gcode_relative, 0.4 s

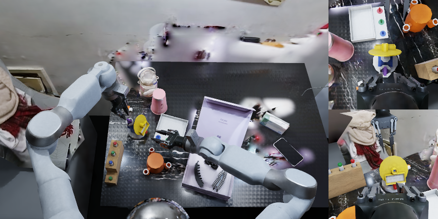R 518 38 115, 39 81 -44, 88 -47 -9, 40. L 603 178 135, -9 -23 -97, -92 38 -1, 27. Camera -31 -5 1344, 49 0 -87, 3 -100 1

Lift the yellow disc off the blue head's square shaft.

T1 G91 G1 X16.7 Y12.0 Z-3.4 A1.8 B-3.5 C3.1 S40.4
T2 G91 G1 X1.3 Y1.0 Z0.2 A0.2 B-0.1 C-0.1 S28.1
